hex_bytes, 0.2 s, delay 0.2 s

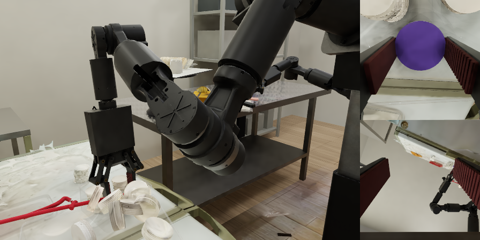R 256 236 1229, -81 30 -51, 59 39 -71, 74. L -137 367 572, 9 99 -11, 74 1 67, 54. Camera 394, 0 29 96, 100 1 0

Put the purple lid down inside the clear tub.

8008008008008008001F57F97FA807800800800305
